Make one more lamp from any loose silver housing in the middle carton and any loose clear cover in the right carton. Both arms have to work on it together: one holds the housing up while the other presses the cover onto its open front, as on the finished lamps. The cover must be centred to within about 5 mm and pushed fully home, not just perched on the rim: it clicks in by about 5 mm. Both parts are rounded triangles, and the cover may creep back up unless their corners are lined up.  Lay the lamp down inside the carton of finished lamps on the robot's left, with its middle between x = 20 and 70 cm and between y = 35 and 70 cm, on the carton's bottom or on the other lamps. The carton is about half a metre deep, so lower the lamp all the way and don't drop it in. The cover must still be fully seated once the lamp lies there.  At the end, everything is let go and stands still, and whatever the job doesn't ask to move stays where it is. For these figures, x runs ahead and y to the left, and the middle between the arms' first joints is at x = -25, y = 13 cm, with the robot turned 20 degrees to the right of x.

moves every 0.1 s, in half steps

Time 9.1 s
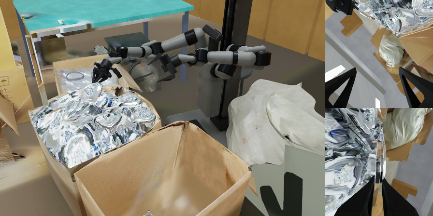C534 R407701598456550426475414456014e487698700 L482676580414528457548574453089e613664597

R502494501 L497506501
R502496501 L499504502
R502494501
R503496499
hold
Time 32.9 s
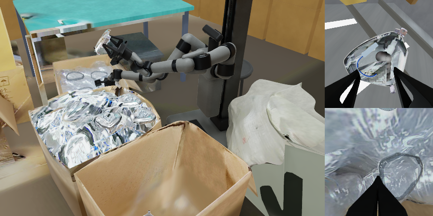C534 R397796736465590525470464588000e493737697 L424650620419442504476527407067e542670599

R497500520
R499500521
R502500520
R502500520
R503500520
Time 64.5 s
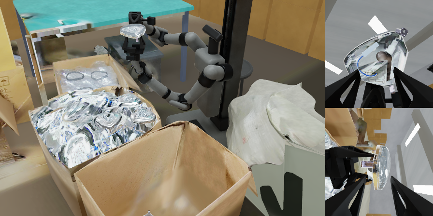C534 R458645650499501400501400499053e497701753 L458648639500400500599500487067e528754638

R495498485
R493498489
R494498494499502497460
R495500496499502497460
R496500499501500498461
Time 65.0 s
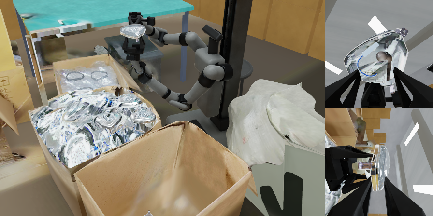C534 R457645648499500400501400500024e497701752 L458648639500400500599500487066e528754638

R496502499501500498476
R499500497501500498476
R497500497501500498476
R499502497
hold
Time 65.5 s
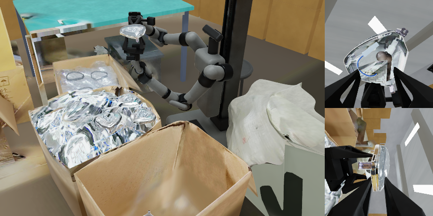C534 R457645648499500400500400500024e497701752 L458648639500400499599500487066e528754638

hold
hold
L500500500500500500524
L500500500500500500524
L500500500500500500522
L500500500500500500505
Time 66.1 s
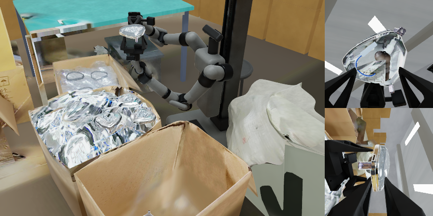C534 R457645648498500400500400500024e496701752 L458648639500400499599500487088e528754638

hold
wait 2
R500482500 L500504500
R500466500 L500510500
R501442503 L500518500
R501428503 L500526500
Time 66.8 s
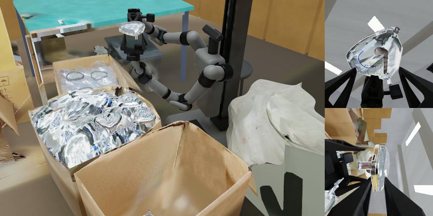C534 R456641648499502400500400498024e496699750 L458649639500400499599500487089e528754638

R494436504497508501490 L493528513491494497465
R485452505498516499490 L488526523482488496465
R476472508498522499490 L483522536472482496478
R473480512499524502490e506494508 L482518540467478497500
R482486509499516502490e502500505 L478516539467476497500
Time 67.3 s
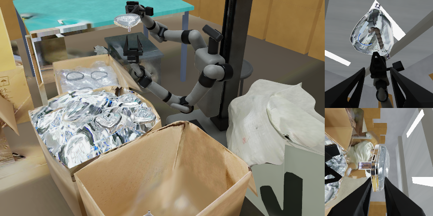C534 R452630649485501401499400499024e496693749 L455655647496402519600496500052e530755632

R491490507497510501490 L477518534467476497500
R495496502 L478518526466476499500
R499496502 L481518519468474501500
R497494503 L483516513469474504500
R497494503 L482516509469474504500
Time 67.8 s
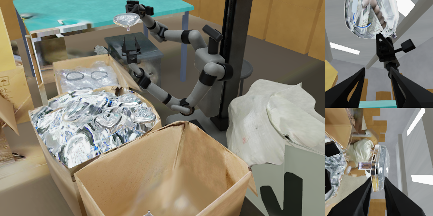C534 R451630649483501402499400499024e496693750 L450659654490411544598500521052e530753624

R497494503 L484516503468472506500
R499496504 L487516502468474506500
L489510496469474508500
L493506491468474512500
L496502486469474515500
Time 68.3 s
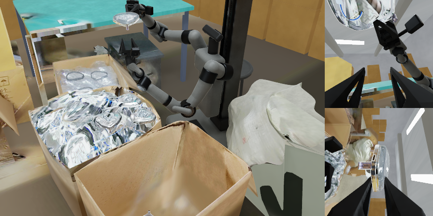C534 R451630650482501402499400500024e496693750 L447662653483425564590514541052e530749615

L496502482469474515500
L497502480469476515500
L499498478469476515500
L502494477469476515500
L505492474469476516500
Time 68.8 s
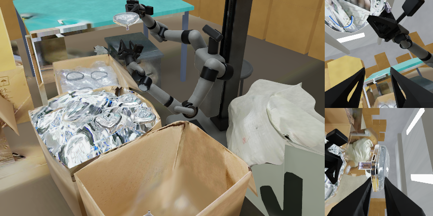C534 R451630650482500402500400500024e496693750 L446662648475441577577536553052e531744606

L509488469470476519500
L511484468469478521500
L511484468470478519500
L509482467470478519500
L512482466467478520500
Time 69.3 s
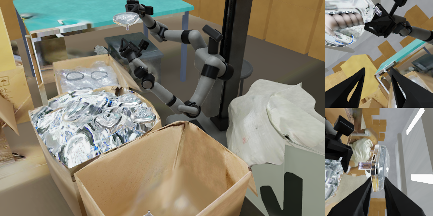C534 R451629650482500402500400500024e496693750 L448659640468457584559561553052e533738597

L515478465467478520500
L520474462470480519500
L526472463469482521500
L527468461467480522500
L527468461467480520500
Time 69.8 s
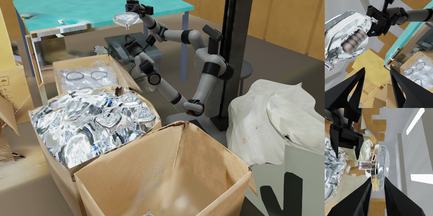C534 R451629650482500402500400500024e496693750 L453652630458474587538582543052e537730589

L530466462469480521500
L530468462469480521500
L537466462467480520500
L541462462465482520500
L546458461465482520500
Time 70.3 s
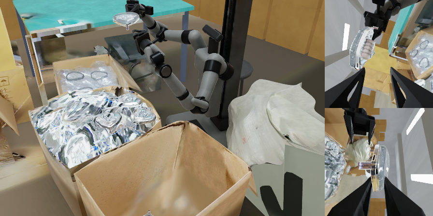C534 R451629650482500402500400500024e496693750 L462643621448488584516596523052e541722582

L544458460467480520500
L535458468470480519500
L527458478471482517500
L499458508479488512500
L476460532489494507500
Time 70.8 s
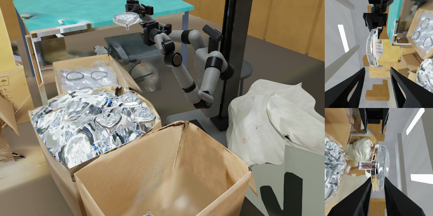C534 R451629650482500402500400500024e496693750 L467633617437499578501600502052e544712579

L474474537
L483478524499498502500e492474504
L491486507e501484498
L495496502
L497500497
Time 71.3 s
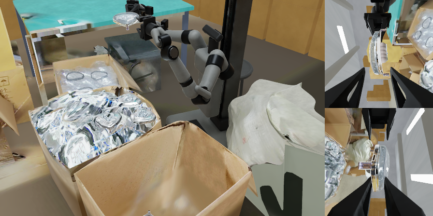C534 R451629650482500402500400500024e496693750 L464629622437500578500600501052e541707580

L497500497
L497500497
hold
hold
L488500511
L479500522
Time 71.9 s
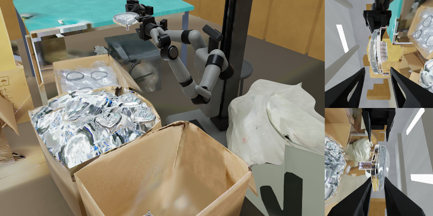C534 R451629650482500402500400500024e496693750 L462630623436500577501600501052e541707580

L480500527
L492496516
L493496513
L491498514
L490498518
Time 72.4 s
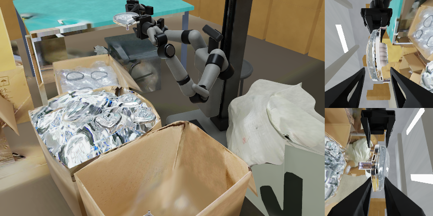C534 R451629650482500402500400500024e496693750 L459630627436500577501600501052e539706582

L493496513
L494496511
L494498511
L492498512
L494498511
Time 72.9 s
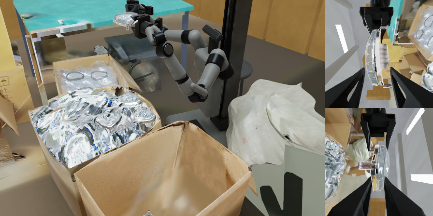C534 R451629650482500402500400500024e496693750 L457630629436500577501600501052e538705583

L497498508
L500498506500502500460
L501498504500502500460
L501498504499502502461
L501500504498502499472
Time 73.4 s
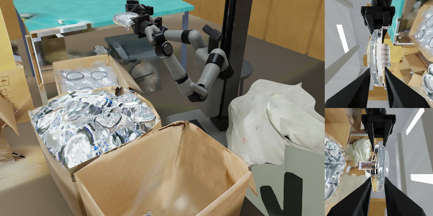C534 R451630650482500402500400500025e496693750 L457629629436499577500600502028e538705583

L501500504498502499472
L503500503498502499473
L503502503
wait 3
R500502500500500500530
R500502500500500500530
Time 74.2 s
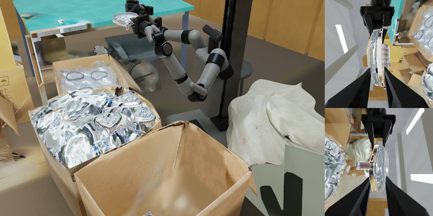C534 R451630650482500402499400500039e496693750 L457630629437500577501600500026e537705583

R500500500500500500524 L500500500500500500474
R500500500502500501505 L499494497503498503475
L499496497504498501475
L501496498
L502496501
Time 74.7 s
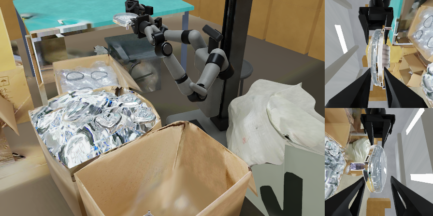C534 R451629650481500402499400500052e497693750 L457630630437501577501600500025e537705583

R504500514
R506500530
R508500554
R509508565 L497500497
R506510572
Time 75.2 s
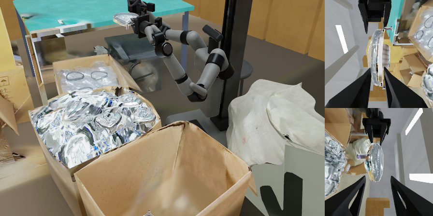C534 R453628662482500402501400500052e501694756 L457630630437500578501600501025e537705583

R503512569
R501512568e517530525
R501512570e510536519
R498512559
R494512547
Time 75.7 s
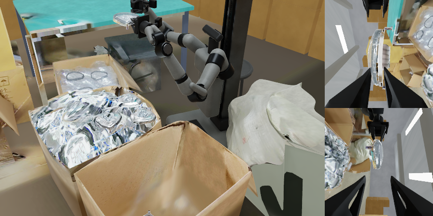C534 R455629678482501402501400499052e505699762 L457630630437500578501600501025e537705583

R494508534
R498502525
R496504511
R496502505
R497502503
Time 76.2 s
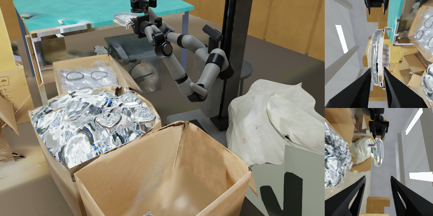C534 R455629682482501402500400499052e505701763 L457630630437500577501600501025e537705583

R497502503
R497502503
R497502503
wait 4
L509510474502494488490
L517522447506488477490
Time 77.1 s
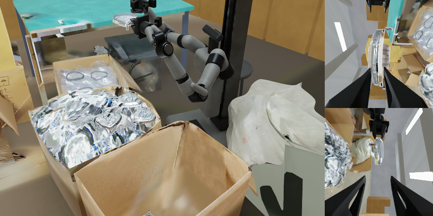C534 R455629682482501402500400499052e505701763 L458630627435501576506600503025e540705582

L529536411511478464490
L527550393514472454490
L528550385518468455490
L527546387522468461490
L527544389525466466490
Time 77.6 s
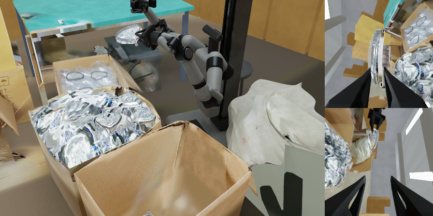C534 R455629682482501402500400499052e505701763 L465638599419514558534590527025e555708573

L526544386528464470490
L525544388528464474490
L525542388529464478490
L522544391528464480490
L522546391528464482490
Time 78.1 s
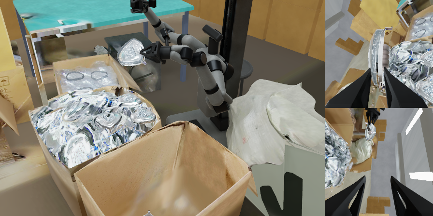C534 R455629682482501402500400499052e505701763 L471647570407519533536570561025e566712570

L522548391525464483490
L521550387524462485490
L522558385521460482490
L522562389518460479490
L525564392513460475490
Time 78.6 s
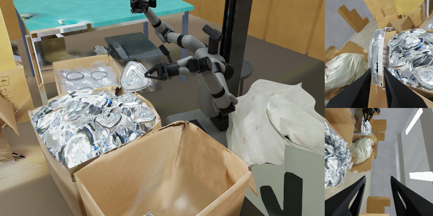C534 R455629682482501402500400499052e505701763 L477661542405530506521551583025e572712569

L529564394511460474490
L532570399509458469490
L532578403510456465490
L541574408508456465490
L547568409506454464490
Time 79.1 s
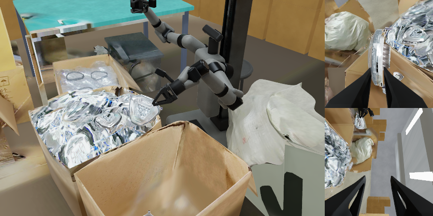C534 R455629682482501402500400499052e505701763 L485681516421557476500539592025e578703568

L552558414504454463490
L555550422504454465490
L561540428505452468490
L561532435505452468490
L547514451502462475490
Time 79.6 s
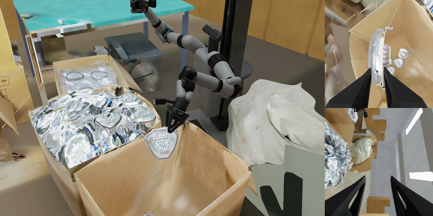C534 R455629682482501402500400499052e505701763 L501699496462580454473538588025e575689570

L529506472503472484490
L514500484503482491490
L510506491505488493490
hold
L494500504
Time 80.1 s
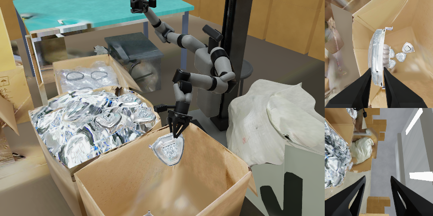C534 R455629682482501402500400499052e505701763 L505700492475583451464539585025e569684573

L497498503
hold
hold
L497500503
hold
hold
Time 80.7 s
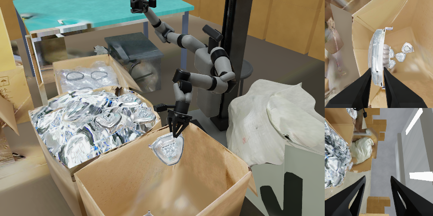C534 R455629682482501402500400499052e505701763 L505700492474583451464539585025e568683574

hold
Le503474510
Le502448524
L499488497e498436535
L499478497496500505490e489434543
L501478498494498504490e481436548
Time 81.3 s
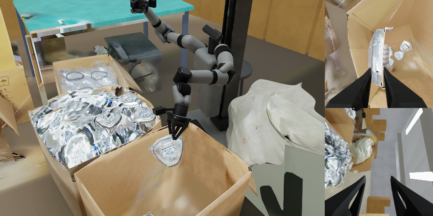C534 R455629682482501402500400499052e505701763 L504704493476586455466536587024e567674579

L503472492492498504490e472440556
L503460491491498507490e461442563
L506456489490496509490e453448568
L515468488492494506490
L519470483490494505490
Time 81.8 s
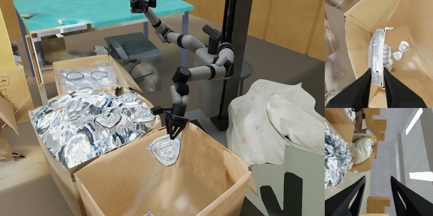C534 R455629682482501402500400499052e505701763 L502704494475586455467536588024e563669584

L519466483490494505490e466466549
L521472484490494503490e466468549
L521466482490492505490
L517456483489492507490
L520454479487492506490e478472539
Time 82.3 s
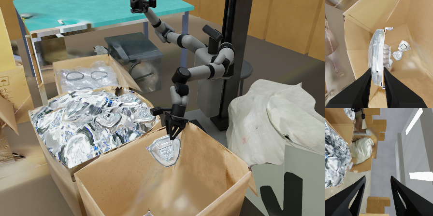C534 R455629682482501402500400499052e505701763 L502705495475586456468535588024e561668586

L521462482490494505490e478474537
L521458482487494506490
L519448481487494508490
L523446478487492508490e493478525
L529460478492490506490
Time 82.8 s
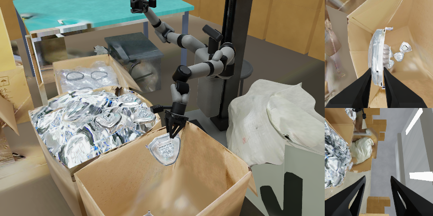C534 R455629682482501402500400499053e505701763 L502702494474584453466537586024e559666589

L524480485495492502490
L515492493
L508494494
L508496494
L505498498
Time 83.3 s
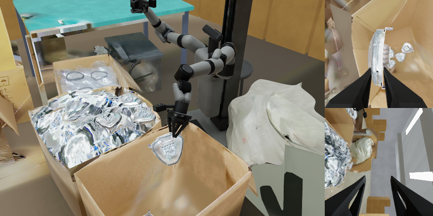C534 R455629682482501402500400499053e505701763 L504700493474584451464539585024e559665590

hold
hold
hold
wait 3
L493526495499502496490
L485552488499506491490
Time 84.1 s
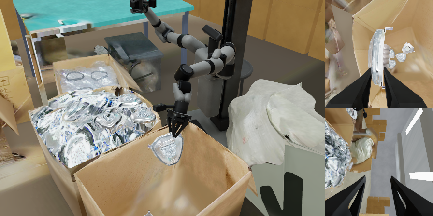C534 R455629682482501402500400499053e505701763 L503701492475583451465540585024e558666590

L479594488500508487490
L476618489502510484490
L476624496503512484490
L478626496502510484490
L484624498501510485490
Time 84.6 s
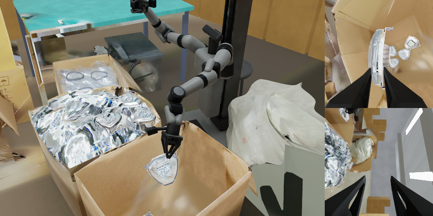C534 R455629682482501402500400499053e505701763 L498728489481586452478544587024e552676586

L482628504503512486490
L490628509505512487490
L492630512505512487490
L497630516504510489490
L497632520504510489490
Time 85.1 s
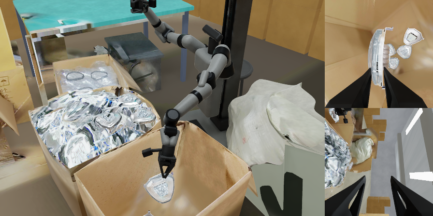C534 R455629682482501402500400499053e505701763 L495758491485588455492544589024e547689583

L504632525506512489490
L505632529508512490490
L510630531507510492490
L513632534505510491490
L520630539507510492490
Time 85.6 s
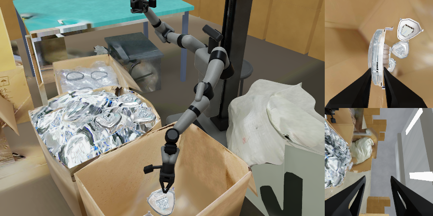C534 R455629682482501402500400499053e505701763 L497789498487591460504541591024e545703582

L520630545508510494490
L519608541506506496490
L519588536506504496490
L512560527505504498490
L508542520
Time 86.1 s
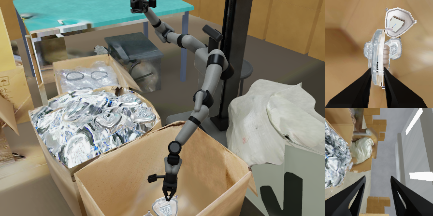C534 R455629682482501402500400499053e505701763 L501810505489593464510537592024e546713582

L506522508
L502510505
L499506504
L501504503
L501506504
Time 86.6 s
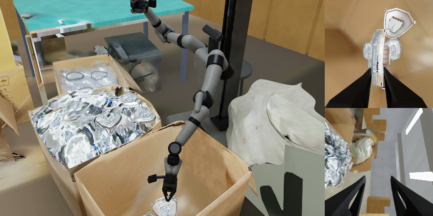C534 R455629682482501402500400499053e505701763 L501811506488593464510537592024e546714582

L504504501
L504504501
hold
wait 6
L506514506503502499490
L509526512
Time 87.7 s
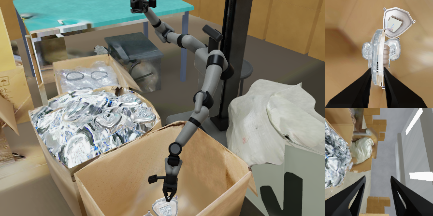C534 R455629682482501402500400499053e505701763 L501813507488593465510536593024e546715582

L513538517503502499490
L514542522505504498490
L510536519
L511532517
L506524513503502499490
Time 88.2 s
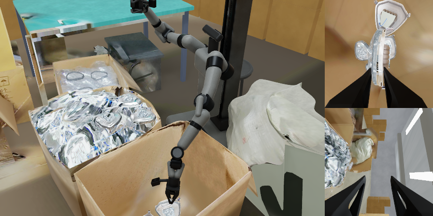C534 R455629682482501402500400499053e505701763 L505822511489594468512533593024e547719582

L502518511
L504512506
L504514508
L506514508
L506514508
L506514508
L507514509
L506514508
L506512506
L506512508
L505512510
L506512506
L506510506
L506510506
L506510506
L507510505
L507510505
L507510505
L504510506
L504510508
L504510508503502499508
